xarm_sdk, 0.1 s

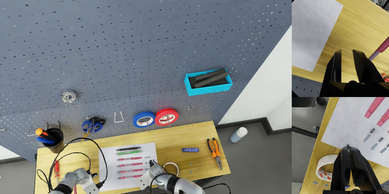R 252 -94 39, 10 0 -100, 84 54 8, 3. L 243 216 48, 8 0 -100, -54 84 -5, 19. Camera 73 -33 1132, 49 -3 -87, -5 -100 1
right.set_servo_cartesian([251.5, -93.5, 38.9, 175.2, 2.8, 122.7])
right.set_gripper_position(31)
left.set_servo_cartesian([242.6, 216.1, 47.9, -177.4, 3.7, -147.1])
left.set_gripper_position(201)

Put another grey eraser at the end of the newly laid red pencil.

right.set_servo_cartesian([253.8, -75.2, 38.8, 172.8, 1.2, 111.4])
right.set_gripper_position(0)
left.set_servo_cartesian([238.7, 254.8, 46.0, -178.8, 3.9, -155.5])
left.set_gripper_position(204)
